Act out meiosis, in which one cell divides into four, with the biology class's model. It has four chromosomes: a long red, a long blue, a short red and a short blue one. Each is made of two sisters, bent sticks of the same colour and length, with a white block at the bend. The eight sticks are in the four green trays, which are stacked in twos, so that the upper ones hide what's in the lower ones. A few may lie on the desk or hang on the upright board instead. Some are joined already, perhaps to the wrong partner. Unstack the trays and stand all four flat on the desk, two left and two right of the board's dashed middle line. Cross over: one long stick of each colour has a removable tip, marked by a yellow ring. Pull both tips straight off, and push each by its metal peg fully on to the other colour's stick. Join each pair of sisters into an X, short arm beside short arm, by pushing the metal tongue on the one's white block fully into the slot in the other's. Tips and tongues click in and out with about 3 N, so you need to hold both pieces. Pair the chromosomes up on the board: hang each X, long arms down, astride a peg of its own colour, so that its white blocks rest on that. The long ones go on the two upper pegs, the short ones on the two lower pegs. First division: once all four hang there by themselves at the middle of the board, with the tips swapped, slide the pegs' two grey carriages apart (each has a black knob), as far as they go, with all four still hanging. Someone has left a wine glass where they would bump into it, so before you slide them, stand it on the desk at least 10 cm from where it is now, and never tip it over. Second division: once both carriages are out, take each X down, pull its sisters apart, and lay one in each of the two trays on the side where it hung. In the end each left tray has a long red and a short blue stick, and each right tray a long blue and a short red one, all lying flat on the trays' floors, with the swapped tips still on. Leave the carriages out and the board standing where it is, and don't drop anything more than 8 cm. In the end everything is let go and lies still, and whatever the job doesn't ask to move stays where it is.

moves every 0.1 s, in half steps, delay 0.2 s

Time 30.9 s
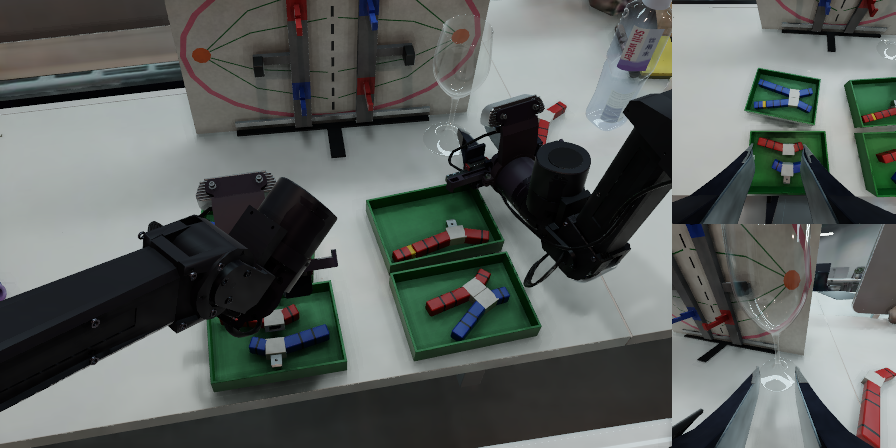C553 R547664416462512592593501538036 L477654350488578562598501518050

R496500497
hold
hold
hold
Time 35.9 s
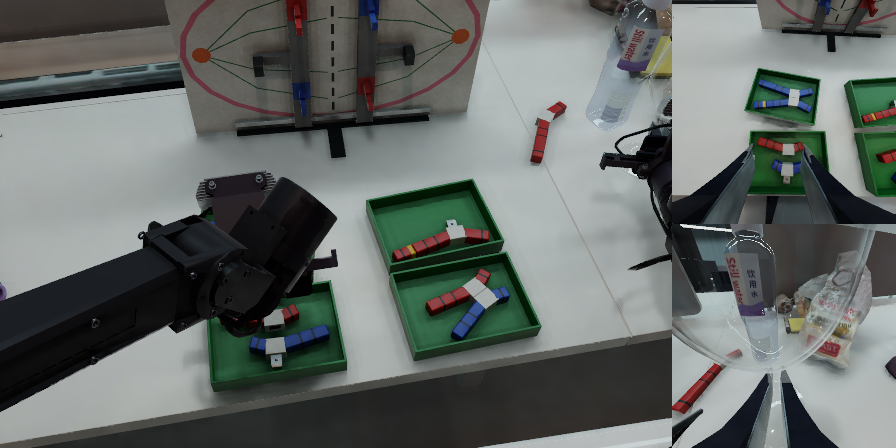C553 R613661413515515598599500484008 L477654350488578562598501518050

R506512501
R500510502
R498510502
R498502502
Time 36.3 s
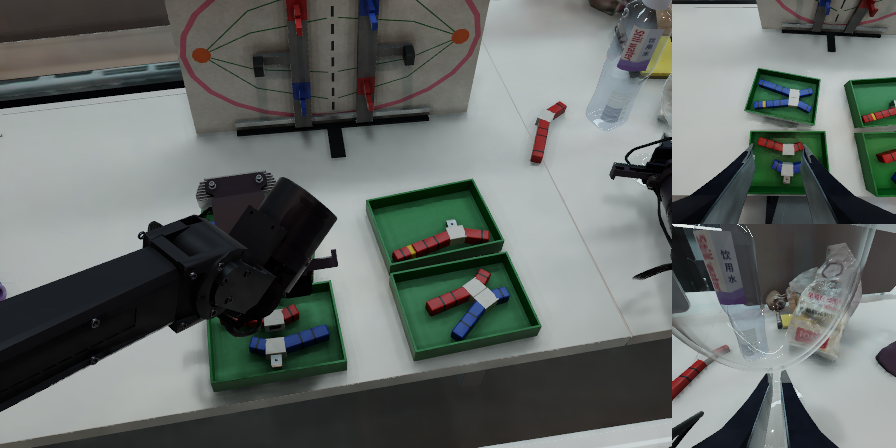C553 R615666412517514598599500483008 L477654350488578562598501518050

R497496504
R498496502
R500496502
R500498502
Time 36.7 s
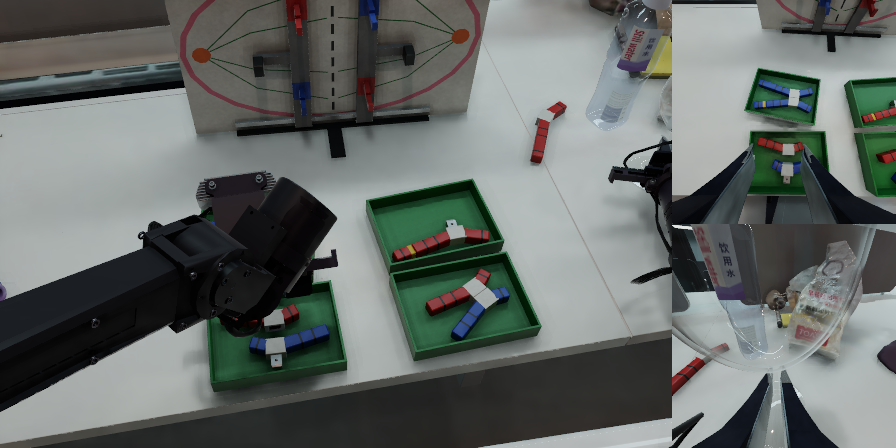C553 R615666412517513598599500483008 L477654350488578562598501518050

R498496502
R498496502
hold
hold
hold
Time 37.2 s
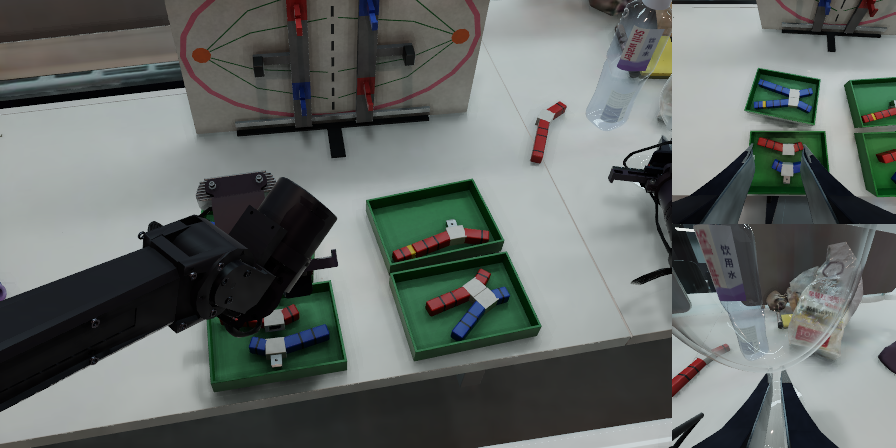C553 R615665412516512598599501484008 L477654350488578562598501518050

R500504500
R500506500
R500504500
hold
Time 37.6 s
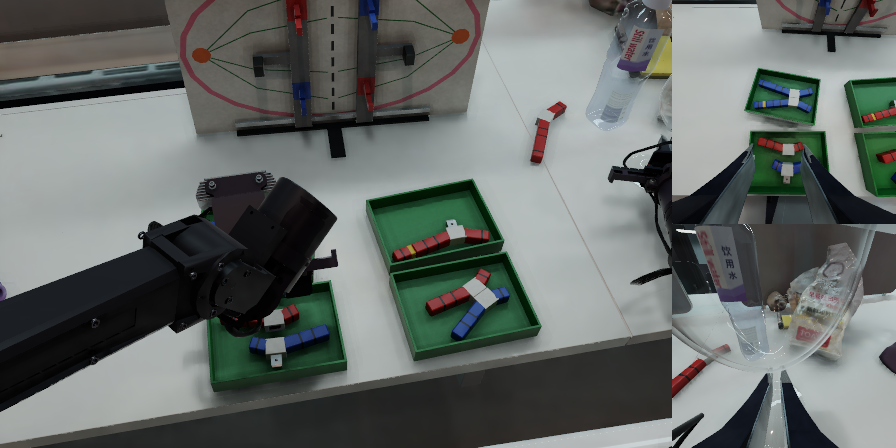C553 R615666412516512598599501484008 L477654350488578562598501518050

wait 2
R500504500
R500508500
R500508500
R500506500
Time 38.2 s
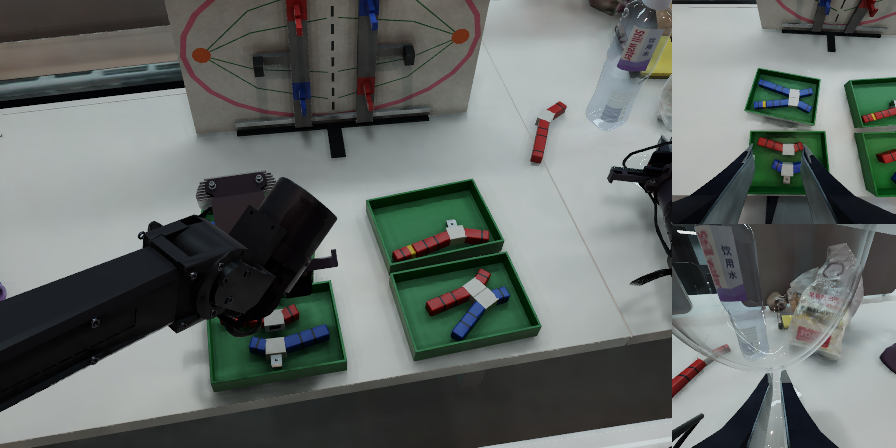C553 R615666412516511598599501484008 L477654350488578562598501518050

R500508498
R500508498
R500508498
R500508498
R500508498
R500506498
R500506498
R500506498
R500506498
R500506500
R500506500
R500506498
R500506498
R500504500
R500506498
R500504498
R500504498
R500504500
R500504500
R500504500
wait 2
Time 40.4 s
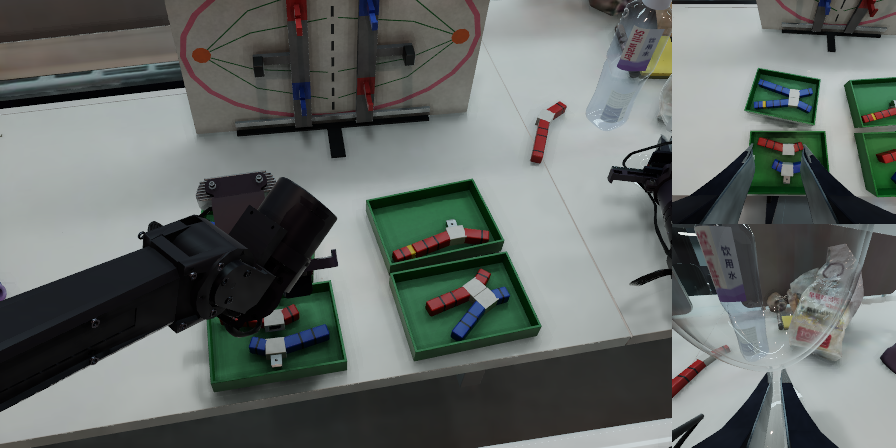C553 R615667412516512598599501484011 L477654350488578562598501518050

hold
R500504498498502500528
R500504498498502500528
R502492502502500500521
R499472508511500498500
R499474506511500498500
R499480504508500499500
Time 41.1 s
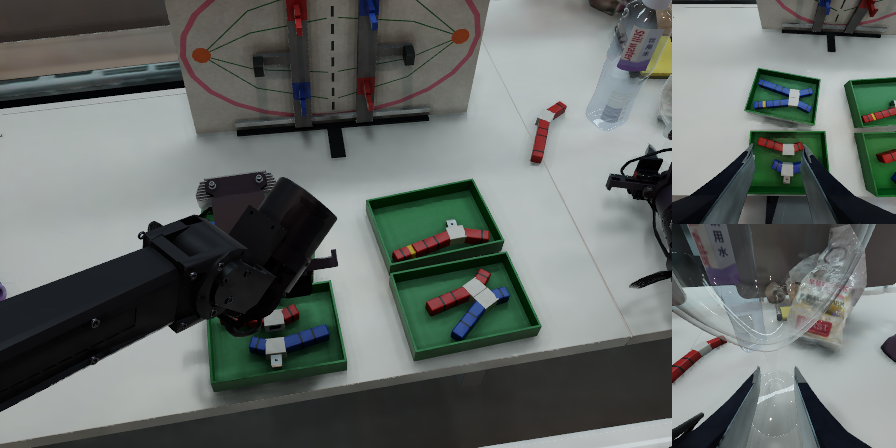C553 R615669412517515597599501483035 L477654350488578562598501518050

R502486502
R500494502
hold
hold
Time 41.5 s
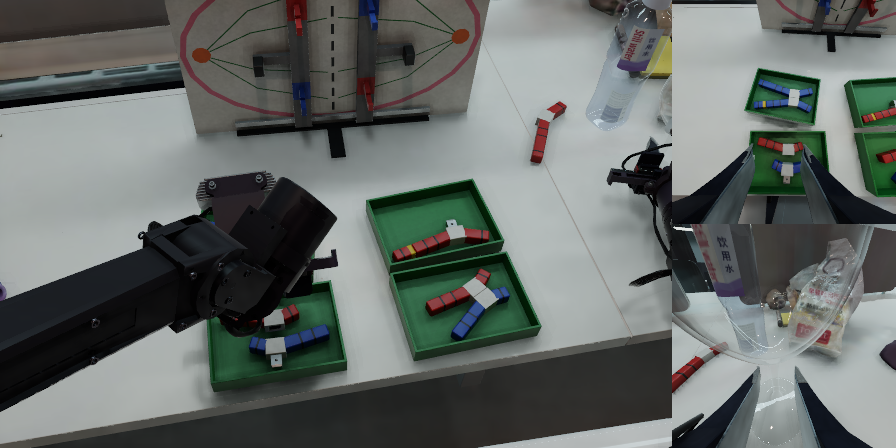C553 R615667412517512598599501483035 L477654350488578562598501518050

hold
R495492469
R490482439
R488460425
R487448423
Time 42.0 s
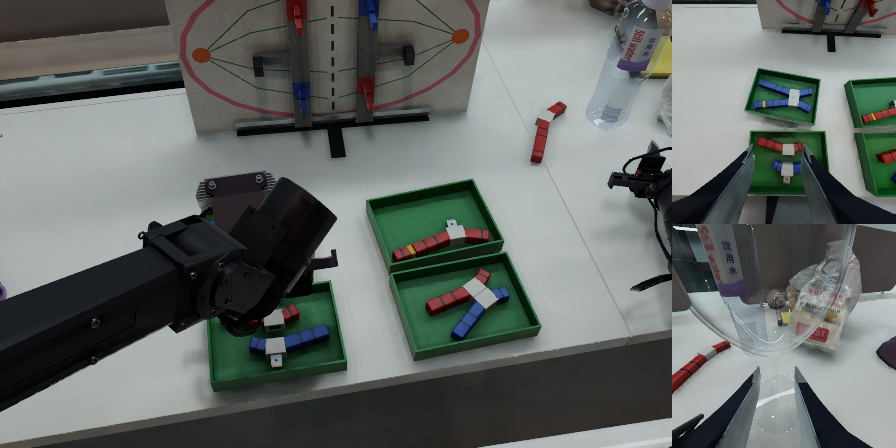C553 R614665406517513598599501483035 L477654350488578562598501518050

R479440423497498508494
R470442424489494514494
R437480430469486541500
R403528437448478566500
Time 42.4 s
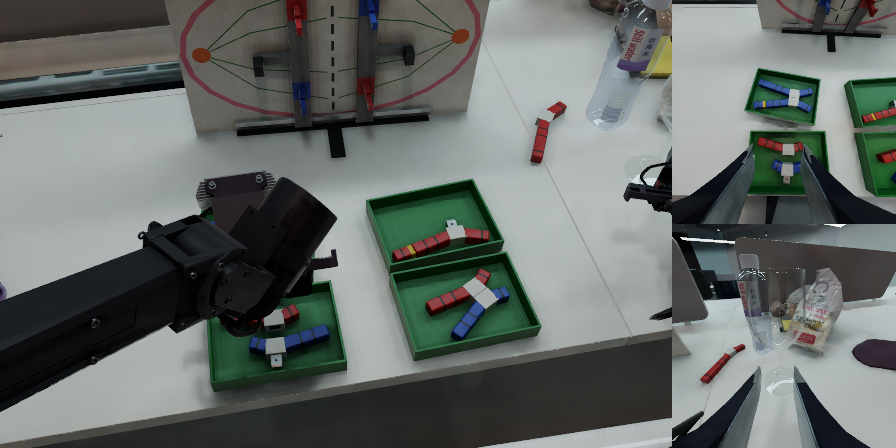C553 R611649392515509598599504484030 L477654350488578562598501518050

R383564439427478581500
R377570436419482584500
R375562434414494577500
R376556432411502568500
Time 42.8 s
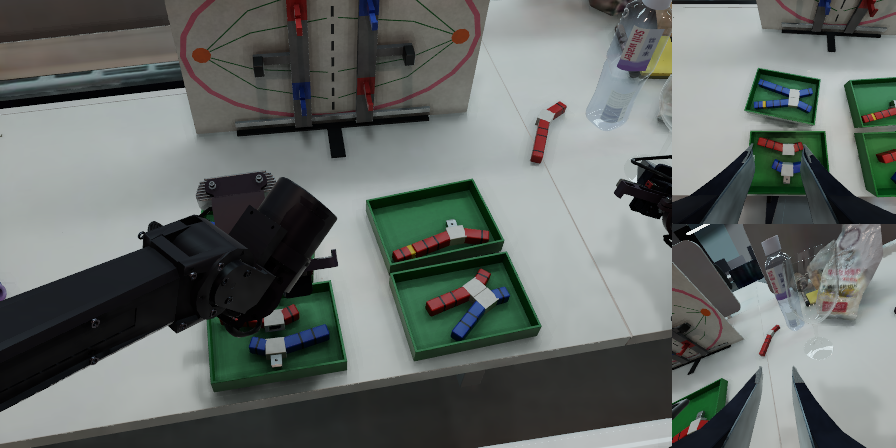C553 R590652382490542590590542490030 L477654350488578562598501518050

R380548431409514556500
R384546431407522545500
R386542432410530529500
R388538432410534515500
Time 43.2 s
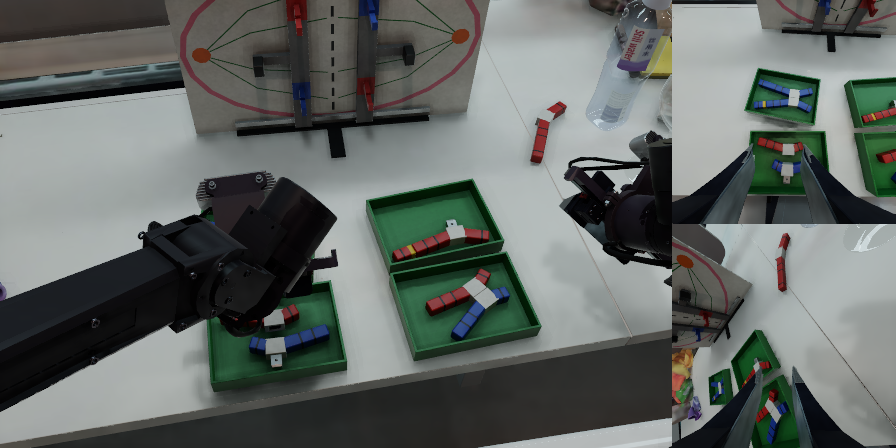C553 R565659371470576558569559459030 L477654350488578562598501518050

R390536432415538500500
R392534431417542490500
R406532433428542480500
R421528440440540471500
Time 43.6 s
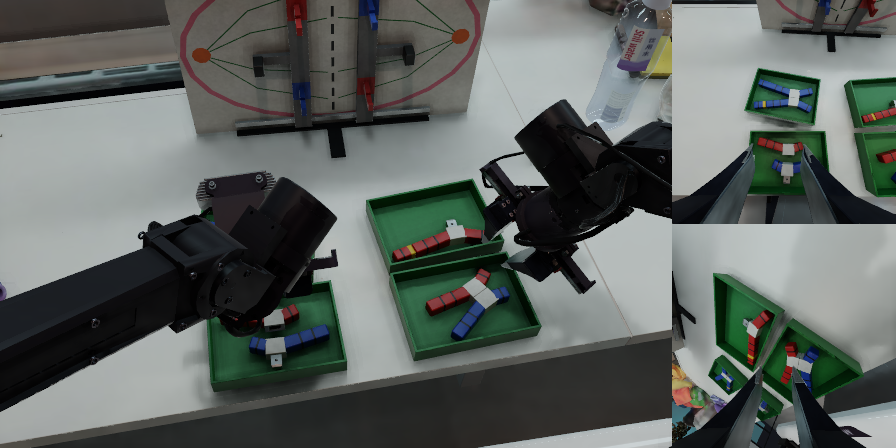C553 R539666359476596513553525419030 L477654350488578562598501518050

R457518456459528477500
R485510469476518484500
R507504483488510490500
R508504489493504493500
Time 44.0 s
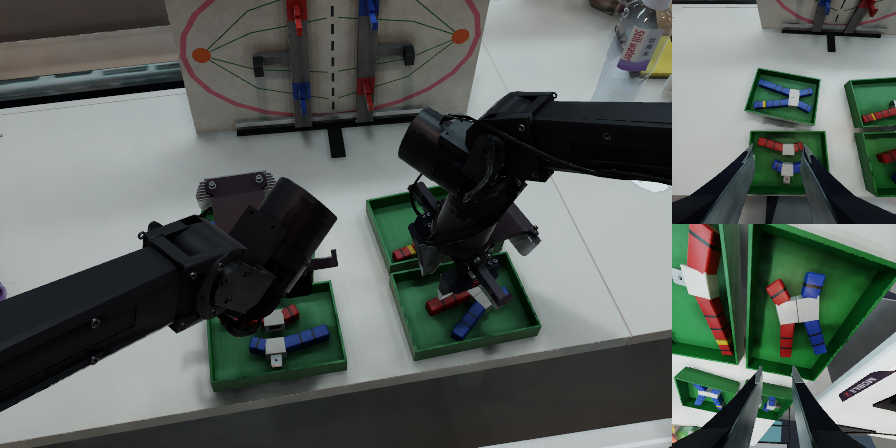C553 R529669353486599496542502409030 L477654350488578562598501518050

R510502491495500495500
R510502491495500495500
R510502491495500495500
R509502493495500495500
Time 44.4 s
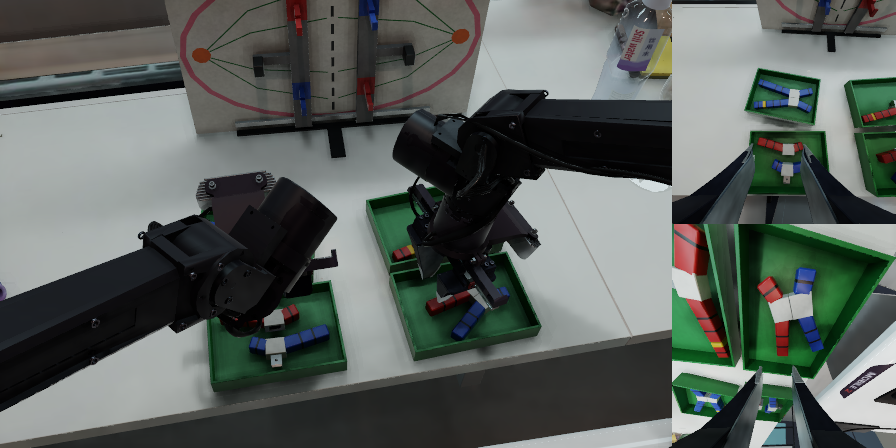C553 R529669353487599495541501409030 L477654350488578562598501518050

R507502495
R503502496
hold
hold
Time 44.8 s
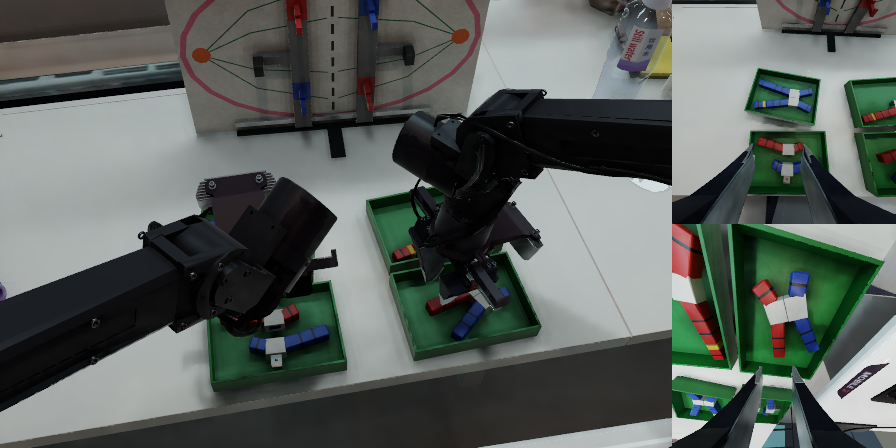C553 R530669352489599494541499409030 L477654350488578562598501518050

hold
hold
R506514503 L505498505497510493478
R511530504502500500500 L512496510494520487478
R510538504 L520494514493528483488
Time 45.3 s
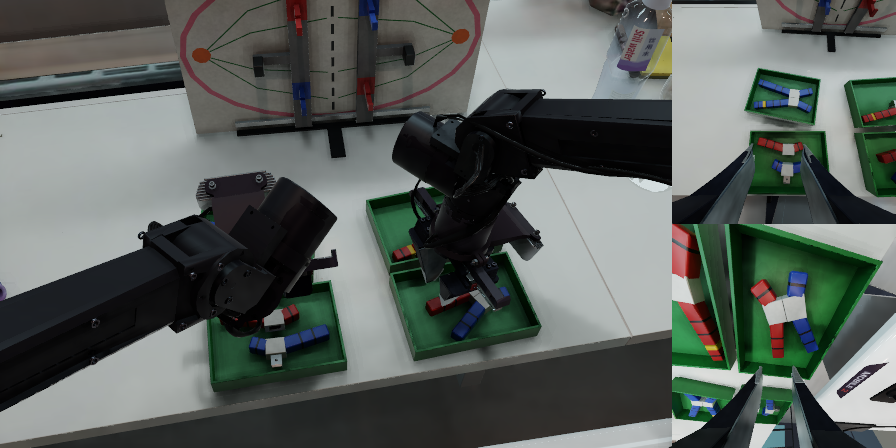C553 R531671352489599493541498409030 L477653351491579561599499515035

R501536504 L522496514491532482500
R497534506 L524494514495534481500
R499536504 L526492515497534479500
R500522502 L526490515501536480500
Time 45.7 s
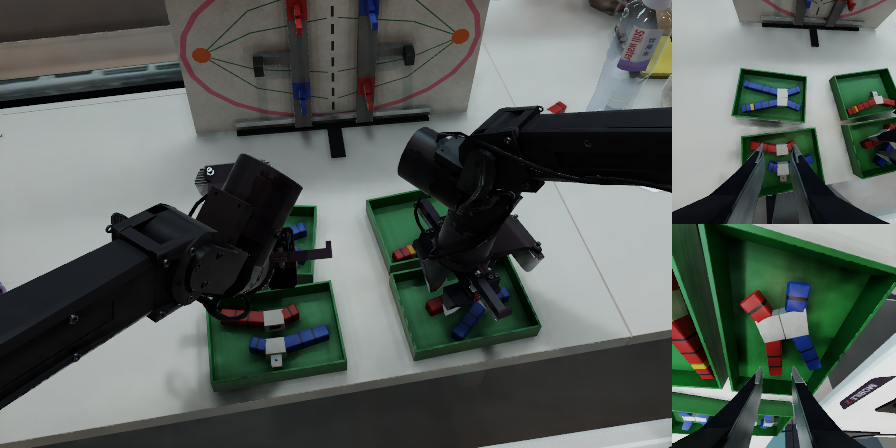C553 R532677352489599493541498409030 L480652353511581557599488499029

R500508502 L524494514503536480500
R499502504502500502470 L524492514507538481500
R502502502502500500470 L526492515509538481500
R500502500500500500484 L526490515511538482500
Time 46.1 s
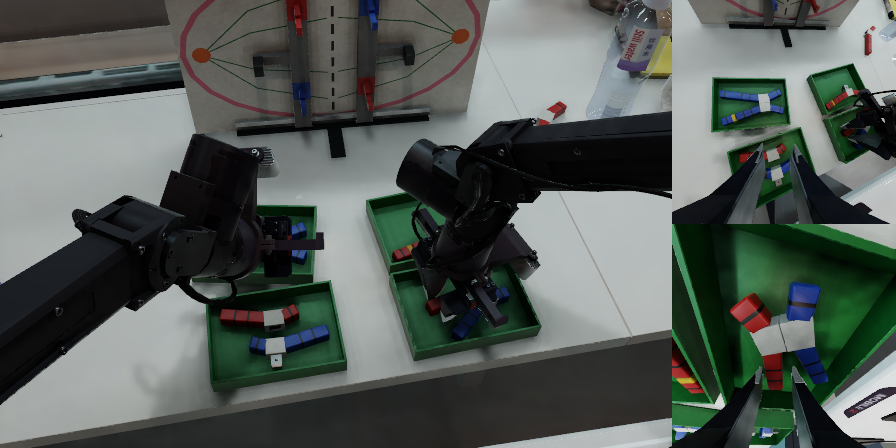C553 R531679352488599493541499409016 L483651356531578554595477479029

R500500500500500500485 L526492515513538482500
R500466502502498502485 L526492513515538482500
R500434502501496504490 L526490513519538481500
R489426506506474523490 L526488513523538482500
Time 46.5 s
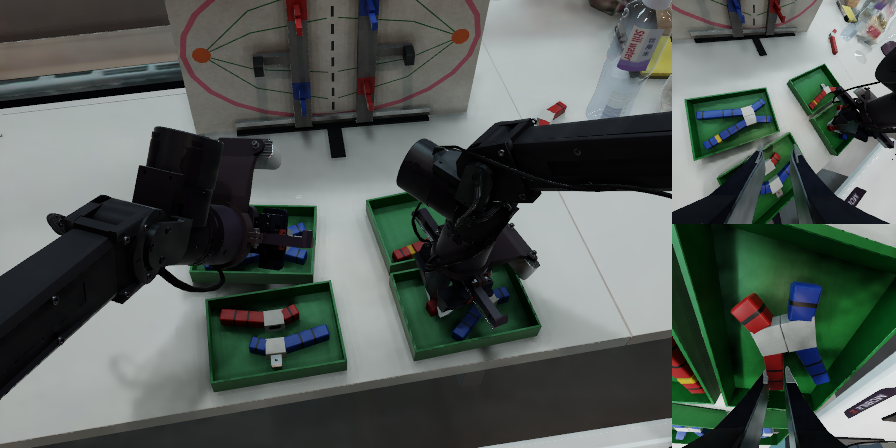C553 R532678352488599493541499409015 L486650359548571552587470461029

R481442507510454538490 L526486513525538482500
R472458507518436550490 L526486513527538482500
R463460512528428560490 L524486512527538482500
R459460513540424562490 L524484512529538483500
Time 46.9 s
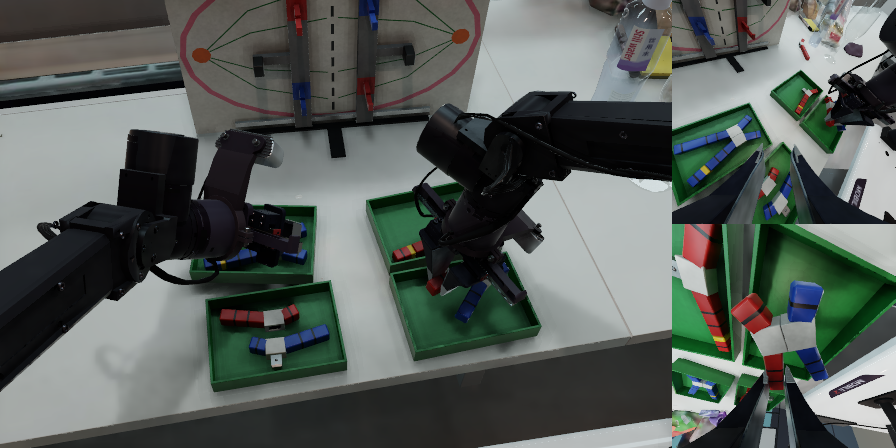C553 R529667354466594494563518424015 L489649362567557548572468438029

R457458517548422563490 L524484512533536485500
R455456517556424562490 L523484510535536486500
R455452517564424564490 L521484510537536484500
R457450517572428563490 L521484508537536484500
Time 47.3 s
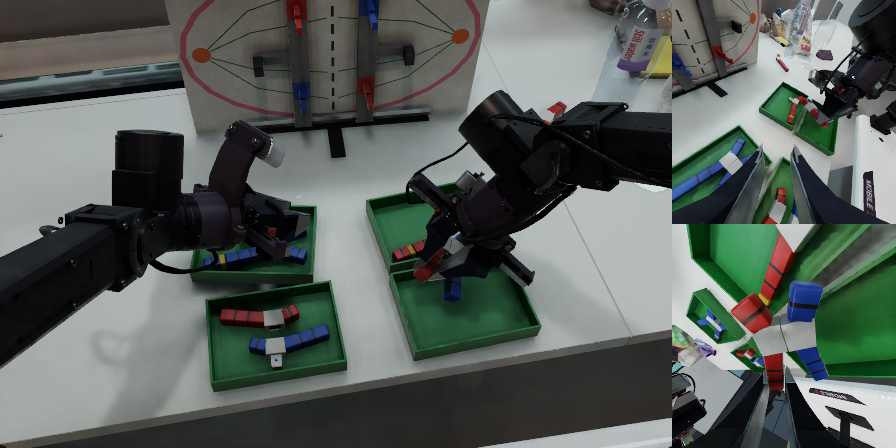C553 R523662356436577495574559468015 L493647366580542543555476420029

R457448515579428562490 L523482508539534486500
R459446515587432561490 L521482508541534487500
R459446515593436563490 L519480509543534487500
R461448514597440559490 L517478509545532487500
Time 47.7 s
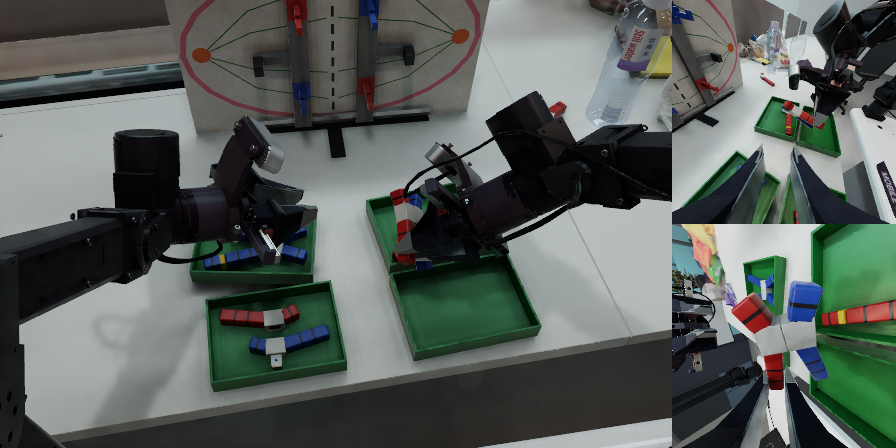C553 R517656359417555494553582522015 L495647368589529536540489409029

R461446512601442560490 L517480507547532488500
R464446510604446558490 L515482505542528489500
R468450509602452556490 L514484502536526490500
R477458504582464544490 L509486497523518494500
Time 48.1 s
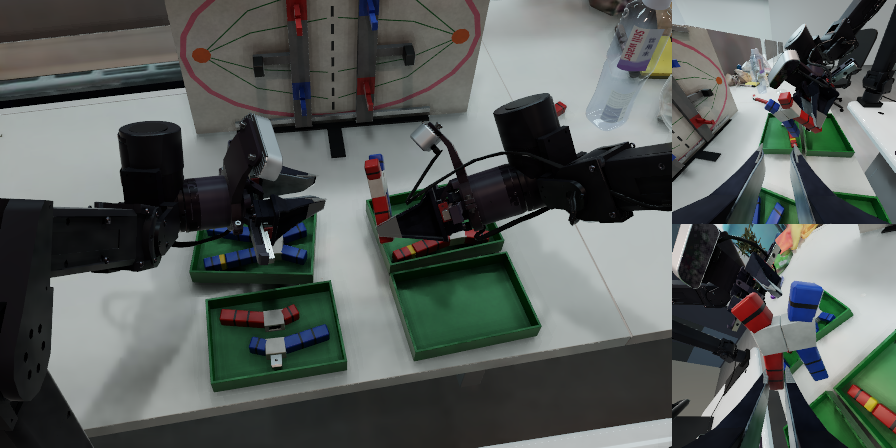C553 R510649362404527487505557582015 L498644371596514525523513404029

R484464501561474533490 L505490495515512496500
R490472500535484520490 L503494492507508497500
R496482499516492511490 L501496492505506497500
R498486498507494505490 L501496492502506498500
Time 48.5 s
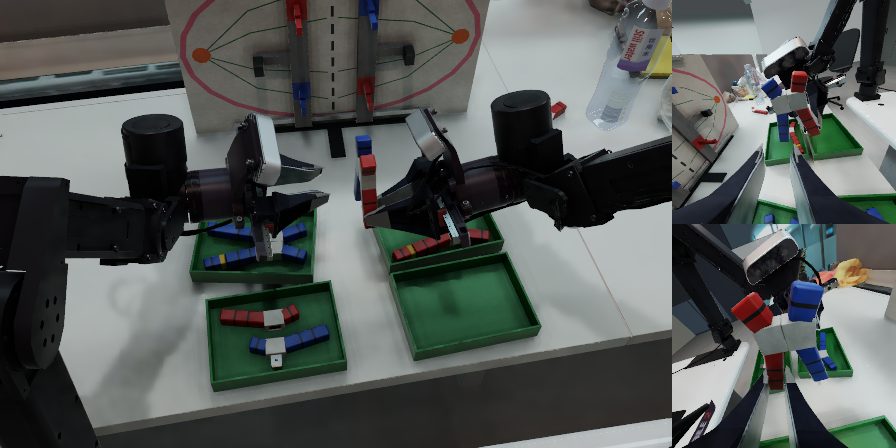C553 R508645362403516481486528595015 L499643372597511522519520404029

R498488498503496505490 L501498492
R498490498503496505490 L501500494
R498488498503496505490
R498492498
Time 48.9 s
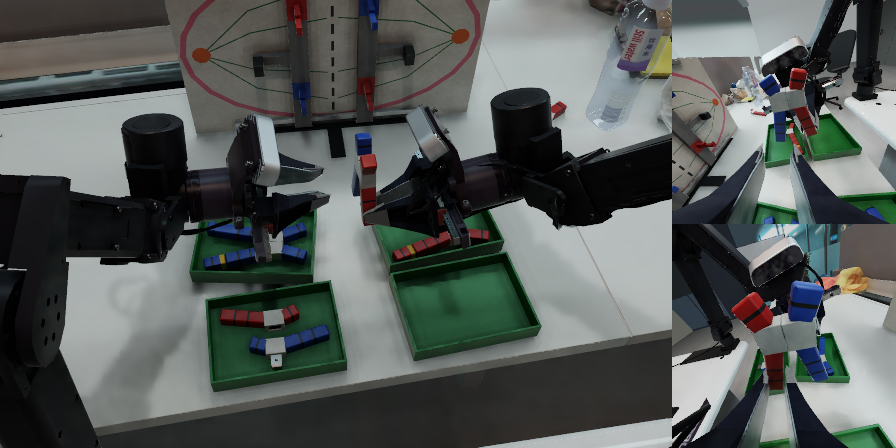C553 R507644362403515480485526595015 L499643371598510520517521404029

R498496500
hold
hold
hold
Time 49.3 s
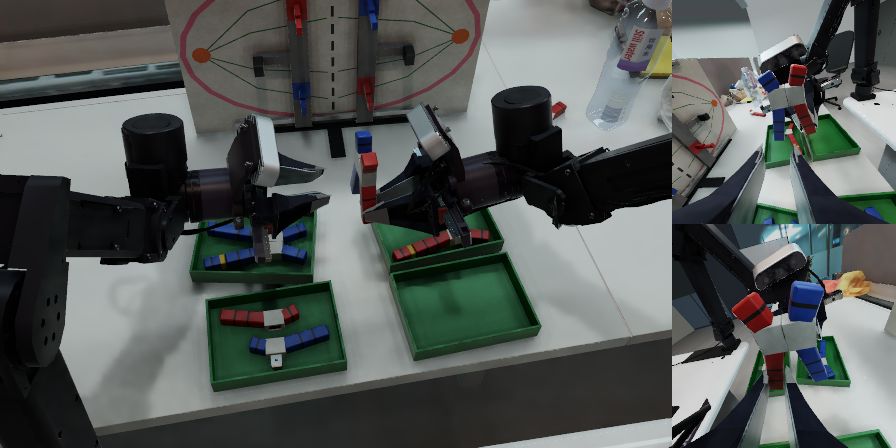C553 R507644362403514480484525595015 L500643371598510519517521404029

L521498506502496498500
L545498510505490497500
L553496513505490497500
L546496516502492498500
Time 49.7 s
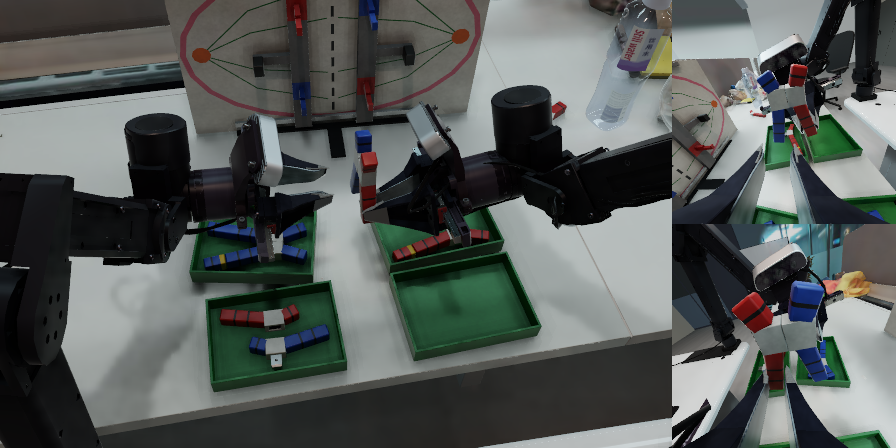C553 R507644362403514480484525595015 L503643371597509520518522404029

L524496512
L509496510
L499498506502496498472
L499498506502498498472
